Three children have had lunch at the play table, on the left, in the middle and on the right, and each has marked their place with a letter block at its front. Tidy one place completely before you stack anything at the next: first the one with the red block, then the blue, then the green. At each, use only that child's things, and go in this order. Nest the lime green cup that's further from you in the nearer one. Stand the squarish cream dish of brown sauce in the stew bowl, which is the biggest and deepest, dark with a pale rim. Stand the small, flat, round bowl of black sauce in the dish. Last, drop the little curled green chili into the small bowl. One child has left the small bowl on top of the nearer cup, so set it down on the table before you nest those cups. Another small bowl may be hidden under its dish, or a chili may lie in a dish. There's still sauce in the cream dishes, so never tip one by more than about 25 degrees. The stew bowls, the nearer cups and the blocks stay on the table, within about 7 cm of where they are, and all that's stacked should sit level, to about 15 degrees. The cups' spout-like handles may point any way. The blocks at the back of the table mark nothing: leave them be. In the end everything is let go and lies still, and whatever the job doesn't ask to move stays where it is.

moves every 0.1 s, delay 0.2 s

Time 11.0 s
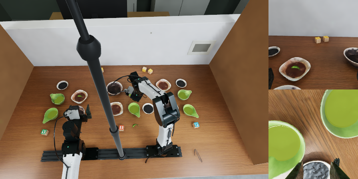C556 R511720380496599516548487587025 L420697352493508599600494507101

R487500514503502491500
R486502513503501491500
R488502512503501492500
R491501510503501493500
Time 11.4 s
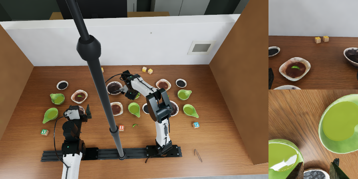C556 R505721384504599516547484587024 L420697352493508599600494507101

R496501509503502495500
R499503507503502496500
R501504506502502496500
R501506505502501496500
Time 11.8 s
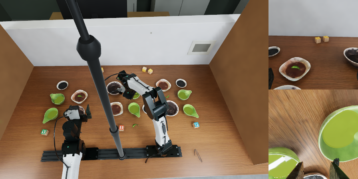C556 R502723386508598516546482587024 L420697352493508599600494507101

R501507505502501497500
R501504505502501497500
R502504503502501497500
R503504503501501496500
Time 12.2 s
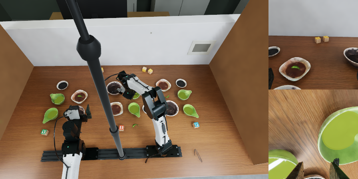C556 R502724386509598516546482587024 L420697352493508599600494507101

R503504502501501496500
R503504502501501496500
R503503502501501496500
R502502502501501497500
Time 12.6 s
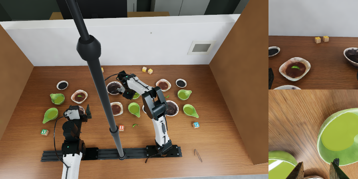C556 R502724387509598517546481587024 L420697352493508599600494507101

hold
hold
R498498500
R498498500
